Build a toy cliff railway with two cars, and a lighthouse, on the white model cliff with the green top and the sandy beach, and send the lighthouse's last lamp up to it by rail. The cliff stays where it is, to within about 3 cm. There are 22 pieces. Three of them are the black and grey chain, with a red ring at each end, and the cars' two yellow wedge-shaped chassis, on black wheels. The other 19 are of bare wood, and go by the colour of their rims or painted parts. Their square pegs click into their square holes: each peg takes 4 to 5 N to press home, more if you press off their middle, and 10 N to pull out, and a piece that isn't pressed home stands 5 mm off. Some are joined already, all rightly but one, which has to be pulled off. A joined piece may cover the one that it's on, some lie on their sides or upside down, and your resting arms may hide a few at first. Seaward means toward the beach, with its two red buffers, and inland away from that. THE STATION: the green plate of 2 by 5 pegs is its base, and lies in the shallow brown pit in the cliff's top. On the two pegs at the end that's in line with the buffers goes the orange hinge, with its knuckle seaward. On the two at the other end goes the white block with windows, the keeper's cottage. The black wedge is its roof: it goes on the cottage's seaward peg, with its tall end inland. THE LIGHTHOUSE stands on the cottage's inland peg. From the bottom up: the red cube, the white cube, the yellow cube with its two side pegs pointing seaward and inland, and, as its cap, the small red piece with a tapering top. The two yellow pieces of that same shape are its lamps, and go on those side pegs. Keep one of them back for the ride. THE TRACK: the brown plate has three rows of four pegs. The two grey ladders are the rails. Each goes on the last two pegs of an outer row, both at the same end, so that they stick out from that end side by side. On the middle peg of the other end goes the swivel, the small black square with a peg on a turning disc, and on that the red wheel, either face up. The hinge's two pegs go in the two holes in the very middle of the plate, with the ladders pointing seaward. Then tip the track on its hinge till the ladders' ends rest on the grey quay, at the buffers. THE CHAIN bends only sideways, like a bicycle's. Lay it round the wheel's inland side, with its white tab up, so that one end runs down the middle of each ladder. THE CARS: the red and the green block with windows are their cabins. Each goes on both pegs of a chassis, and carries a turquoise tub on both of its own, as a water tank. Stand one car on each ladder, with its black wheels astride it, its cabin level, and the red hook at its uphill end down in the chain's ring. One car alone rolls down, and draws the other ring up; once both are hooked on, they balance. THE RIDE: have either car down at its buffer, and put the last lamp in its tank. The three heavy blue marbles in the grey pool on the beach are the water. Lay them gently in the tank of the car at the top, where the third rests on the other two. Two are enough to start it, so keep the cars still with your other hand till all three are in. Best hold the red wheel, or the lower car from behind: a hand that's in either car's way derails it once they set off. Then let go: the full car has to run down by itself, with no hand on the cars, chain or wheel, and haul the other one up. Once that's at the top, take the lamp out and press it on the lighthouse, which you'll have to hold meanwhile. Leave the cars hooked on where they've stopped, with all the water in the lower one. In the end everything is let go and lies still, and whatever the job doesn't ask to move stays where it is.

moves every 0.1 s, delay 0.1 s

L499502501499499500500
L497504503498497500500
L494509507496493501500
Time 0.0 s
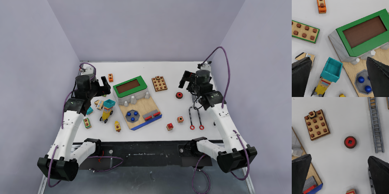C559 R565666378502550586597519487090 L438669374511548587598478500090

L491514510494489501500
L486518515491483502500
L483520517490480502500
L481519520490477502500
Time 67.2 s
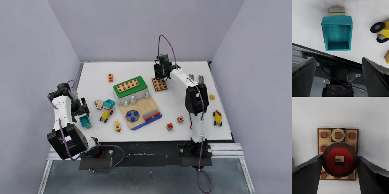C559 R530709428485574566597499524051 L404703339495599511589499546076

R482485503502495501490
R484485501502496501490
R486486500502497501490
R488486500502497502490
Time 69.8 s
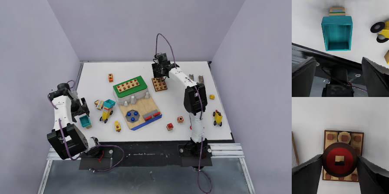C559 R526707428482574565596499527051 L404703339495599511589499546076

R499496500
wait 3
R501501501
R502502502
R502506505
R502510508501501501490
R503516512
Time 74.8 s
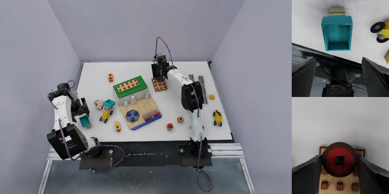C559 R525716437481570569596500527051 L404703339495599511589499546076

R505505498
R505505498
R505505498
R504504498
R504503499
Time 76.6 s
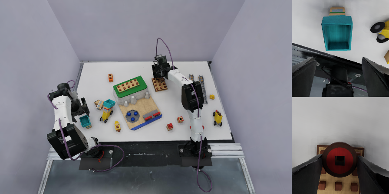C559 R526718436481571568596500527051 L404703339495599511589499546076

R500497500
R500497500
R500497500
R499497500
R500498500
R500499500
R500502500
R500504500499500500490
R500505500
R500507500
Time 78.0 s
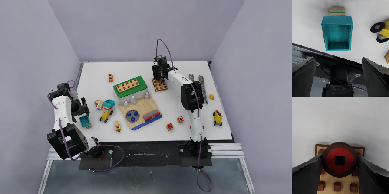C559 R527720436481572567596500527051 L404703339495599511589499546076

R500508499
R500508499
R500508499
R500508499
R500508499
R500508499
R500507499
R500505499
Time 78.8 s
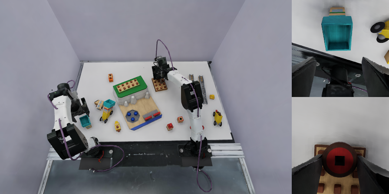C559 R527721436481572567596500527051 L404703339495599511589499546076

R500504499
R500504499
R500504499
R500504499
R500504499
R500504499
R500503499
R500504499
R500504499
R500504499
R500503499
R500504499
R500504499
R500504499
R500503499
R500503499
R500503499
R500503499
R500503499
R500503499
R500503499
R500505498498500499490
R501507496497500499490
R502513493495500498490
R503519489493500498490
R505524485491500497490
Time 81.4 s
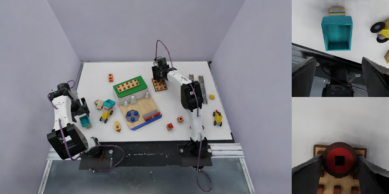C559 R527723436481572566596500527051 L404703339495599511589499546076

R506528482490500496490
R507531481489500496490
R507535479488500496490
R508538477487500495490
R509540476486500495490
R509543474485500495490
R509544473485500494490
R510546472484500494490
R511549471483500494490
R510549471483500494490
R510548471483500494490
R511548471484500494490
R511549471483500494490
R511549471483500494490
R511548471483500494490
R511548471483500494490
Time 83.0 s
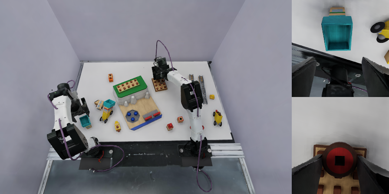C559 R527723436481572567596500527051 L404703339495599511589499546076

R511549471483500494490
R507533480489500496490
R504518489494500498490
R501503498499500500490
R498488506504500502490
R498489506504500501526
R498489506503500501526
R498489505503500501523
R498487505503500502500
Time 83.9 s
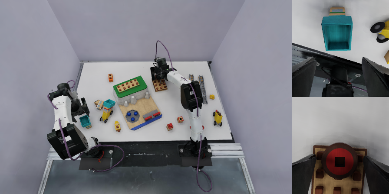C559 R527724436481572566596500528075 L404703339495599511589499546076

R498484505504500502500
R498484505504500502500
R498484505504500502500
R498485505504500501500
R498485504504500501500
R498485505504500501500
R498485504504500502500
R498485504503500502500
R498485504503500502500
R498485504503500501500
R499485504503500501500
R499484504503500501500
R499485504503500502500
R498484504503500502500
R499484504503500501500
R498484504503500501500
R499484504503500501500
R499484504503500502500
R499484504503500502500
R498484504503500501500
R498484504503500501500
R498484504503500501500
R499484504503500502500
R499484504503500502500
R498485504503500501500
R499485504503500501500
R499485504503500501500
R499485504503500502500
R499481503503500502500 L501500504501500501480
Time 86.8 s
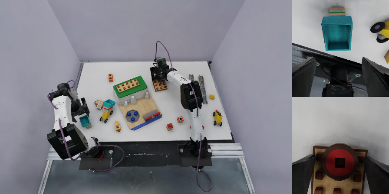C559 R527724436481572567596500528076 L404703339495599511589499546076

R499478503503500501500 L501499509502501501480
R499468501503500501500 L503499524504502503485
R500458499503500501500 L503498538507503504500
R500450498503500502500 L503496551510503505500
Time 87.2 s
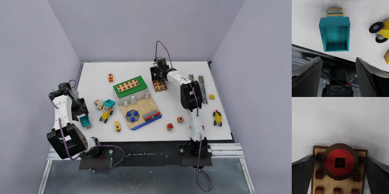C559 R527724436481573566596500528076 L406704341496599511590499544057

R500442498505500502500 L501494557512502506500
R500436499506500503500 L500493557513501506500
R500432499507500503500 L500493557513501506500
R499428500508500503500 L500493557514501506500
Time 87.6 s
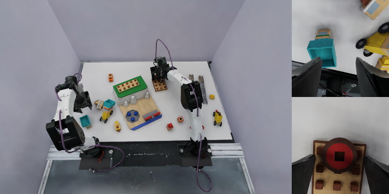C559 R527722434482575563596499528076 L408704355494598519592498539057

R499428499508500503500 L500492557514502506500
R499434499508500503500 L500491558514502506500
R500441498507500503500 L500491560514502506500
R500446498507500503500 L500490560515502506500
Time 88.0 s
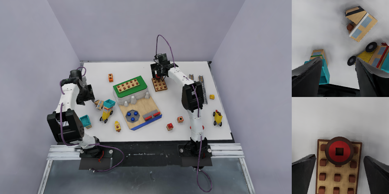C559 R527714434482574564596499528076 L409704369491596527594499535057

R499450499507500503500 L501491560515502506500
R499451500507500503500 L502490559515502506500
R498451501508500503500 L502489560515502506500
R498451502509500503500 L502489561516502505500
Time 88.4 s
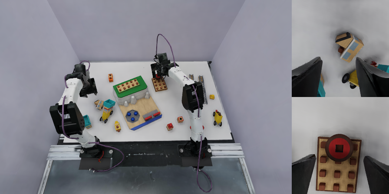C559 R528713433482576563596499528076 L410704383489593536595499531057

R498453502508500503500 L502489561516502505500
R498453502508500504500 L502488560516502505500
R498453502508500504500 L504488561516503505500
R498453502509500504500 L507489561516503505500
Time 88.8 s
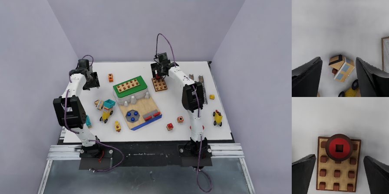C559 R528713433482576563596499528076 L411704396488589544596499528057

R498453502509500503500 L507490558515503504500
R498453502509500503500 L512495555514503504500
R498454502508500503500 L517498553514503504500
R498454502508500504500 L518500549513502504500
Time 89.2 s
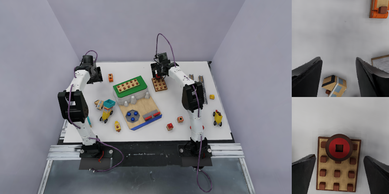C559 R528713433482576563596499528076 L415705411488584553597499523057

R498454502508500504500 L523503546513502503500
R498454502509500504500 L524504544513501503500
R498453502509500503500 L523503541513500502500
R498453503509500504500 L518499535512499502500
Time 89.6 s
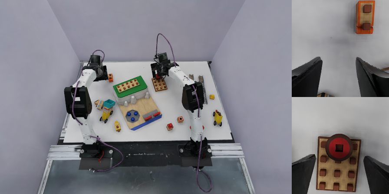C559 R528713433482576563596499528076 L421710419489581557598500519057

R498454502509500504500 L515496533512498501500
R498454502509500504500 L512493530511498501500
R498454502509500503500 L511493529511498501500
R498454502509500503500 L512494526510498501500
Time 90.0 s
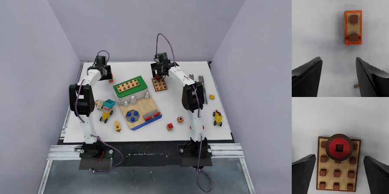C559 R528712433482575563596499528076 L427714426489579560598501518057

R498455502508500503500 L510494523509498501500
R498455502508500504500 L509493521508498500500
R498455502508500504500 L505490519508498500500
R498455502508500504500 L505490519508498500500
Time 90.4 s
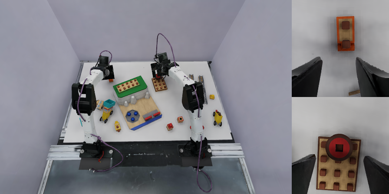C559 R528712433482575563596499528076 L430717428488578562599501517057

R498455503508500503500 L506491519508498500500
R498455502508500503500 L508492520508498501500
R498457503508500503500 L508492518508499500500
R498462501507500503500 L506491516507499500500
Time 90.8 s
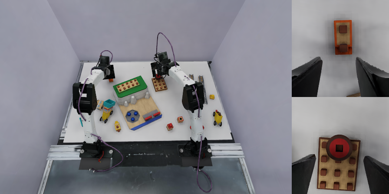C559 R528710434482575564596499528076 L431717430488577563598501517057

R498466501507500503500 L503489515507498500500
R499467501506500503500 L502489514507498500500
R499467501506500503500 L502489514507498500500
R498468501506500503500 L502489513507498500500
R499468501506500503500 L502489513506498500500
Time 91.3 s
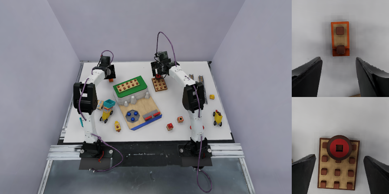C559 R528709434482574565596499528076 L432717431488576563599501517057

R499468501506500502500 L501490513506498500500
R498468501506500502500 L502490513506498500500
R498468501506500503500 L501490512506498500500
R498468501506500503500 L501491512506498500500
R499468501506500503500 L501490512506498500500
R499468501506500502500 L501490512506498500500
R499468501506500503500 L501490512506498500500
R499468501506500502500 L502490512506498500500
R499468501506500502500 L502490512506498500500
R498468501506500503500 L502491511506499500500
R498468501506500503500 L502492510505499501500
R498468501506500503500 L502493509504499501500
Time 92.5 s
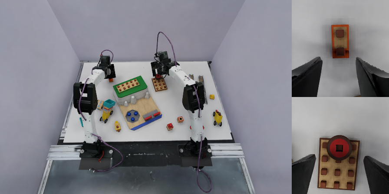C559 R528709434482574565596499528076 L431717432488575565598500518057

R499468501506500502500 L502494508504499501500
R499468501506500502500 L502494508504499500500
R499470501506500502500 L502494508504499500500
R499475501505500502500 L502494508504499500500
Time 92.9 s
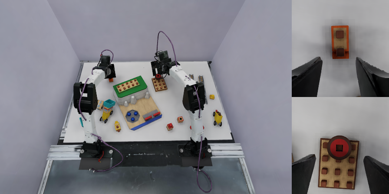C559 R527707434481573566596499528076 L431716432488575565598501518057

R498479501504500502500 L502494508504499500500
R498481501504500502500 L502494508504499500500
R499481501504500502500 L502494508504499500500
R499481501504500502500 L502494507503500500500
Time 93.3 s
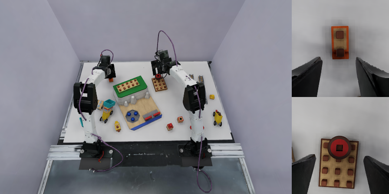C559 R527706434481572566596499528076 L431716432487575565598500518057

R499482501503500502500 L501495505
R499482501504500502500 L500496503
R499482501504500502500 L500498501
R499481501504500502500
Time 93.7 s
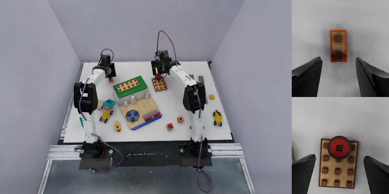C559 R527705434481572566596499528076 L432715434487573567598500519057

R499482501504500502500
R499482501503500502500
R499482501503500502500
R498481501504500502500
R499482501504500502500
R499482501504500502500
R499482501503500502500
R499482501503500502500
R499482501504500502500
R499482501504500502500
R499482501504500502500
R499482501503500502500
R498482501503500502500
R499483501503500501500
R499485501503500501500
R499485501503500501500
R499485501503500501500
R499485501503500501500
R499486501503500501500
R499486501
R499486501
R499486501
R499486501
R499486501
R499487501
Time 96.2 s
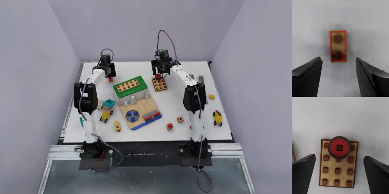C559 R527704434481572567596500528076 L432715434487573567598500519057

R499490501
R499494502
R499496502
R499496502
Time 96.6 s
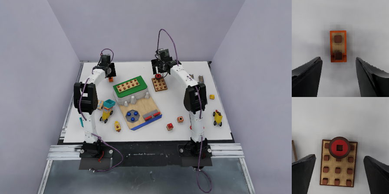C559 R527702434481571568596500528076 L432715434487573567598500519057

R500497501
R500498501 L500502501
R500498501 L500504501
L499510503501499500500
R499498501 L499515504
R500498501 L499521506
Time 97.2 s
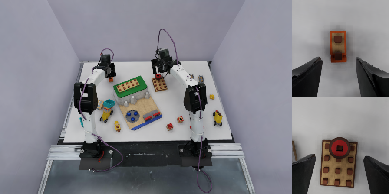C559 R527701434480570568596500528076 L432715434487573568598500519057

R500498501 L498527505
R500498501 L498529504
R499498501 L498529502
R499498501 L497523499
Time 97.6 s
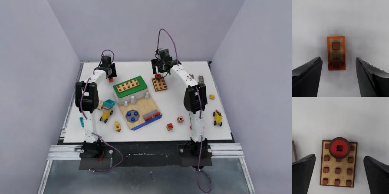C559 R527701434480570568596500528076 L432719437488572568598499519057

R500498501 L497521498
R500498501 L497520498
R500498501 L497521498
L497521496
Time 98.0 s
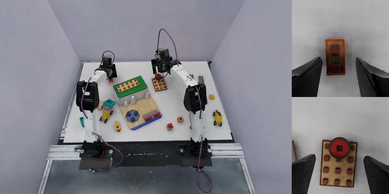C559 R527701434480570568596500528076 L432722438488571569598499519057

R500498501 L497522496
R500498501 L496521496
L496519496
L496518496
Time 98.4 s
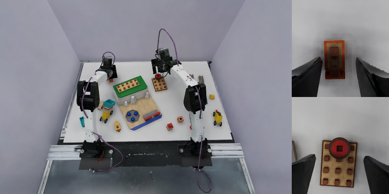C559 R527701434480570569596500528076 L432724439488571569598499519057

L496517495
L496516495
L496515494
L496515494
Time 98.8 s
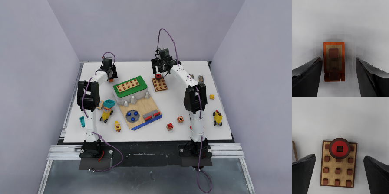C559 R527701434480570569596500528076 L432725439488571569598499519057

L496515494
L496515493
L496515493
L496515493
L496515493
L496514494
L496513494
L496509496
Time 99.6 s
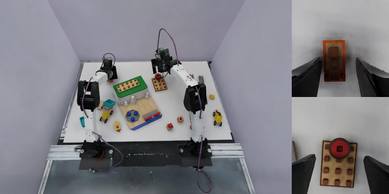C559 R527701434480570569596500528076 L432727438488572569598499519057

L497508496
L497508496
L497508496
L497508496
L497508496
L497508496
L496508496
L496508496
L497507496
L499504498
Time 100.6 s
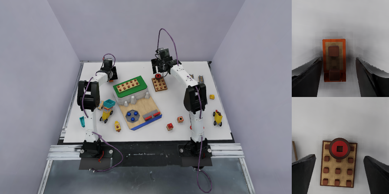C559 R527701434480570569596500528076 L432728438487572568598500519057

hold
hold
hold
L499500500501499500462
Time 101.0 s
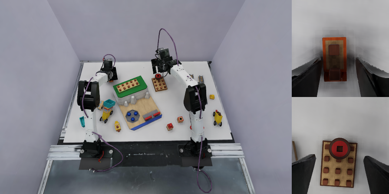C559 R527701434480570569596500528076 L432729437487572568598500519056

L499501500501500500462
L499501500500500500472
L500500500500500500488
L500500499500500500488
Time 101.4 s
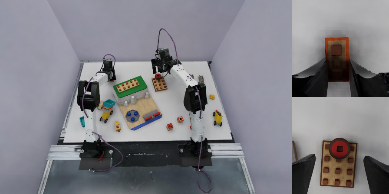C559 R527701434480570569596500528076 L432729438487572568598500519031

L500500499500500500488
L500497499
L500494499
L500486499
L500477499
L500464499
L500452499
L504438497
L508426495
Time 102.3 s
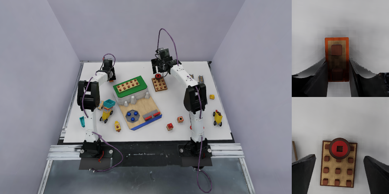C559 R527701434480570569596500528076 L432727437487574566598501519031

L515417487504499500490
L513427489504499500490
L521426484504499499490
L526427478503498499490
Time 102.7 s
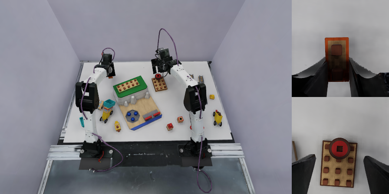C559 R527701434480570569596500528076 L434713435486574566598501519031

L530424470502497499490
L523434475503498499490
L524428473504498499490
L522428471503497499490
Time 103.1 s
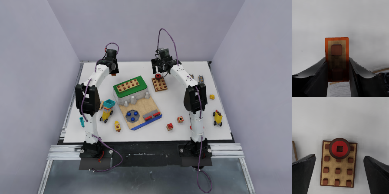C559 R527701434480570569596500528076 L442701430486574566598502519031

L525429467502495499490
L529429464502495499490
L535445462502494499490
L536460462501492499490
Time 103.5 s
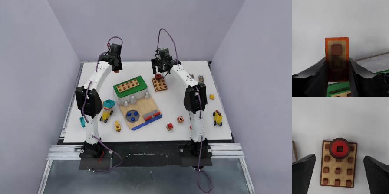C559 R527701434480570569596500528076 L452685425485573567598501521031

L523474469500492500490
L522485473500491500490
L522492477501489500490
L526499479501488500490
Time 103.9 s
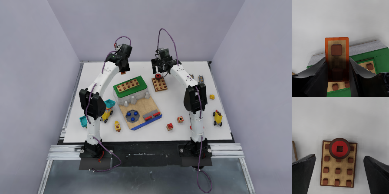C559 R527701434480570569596500528076 L463681417482573566597502524031

L532505479501488500490
L535509481501489500490
L529511483501489500490
L519505486501490500490
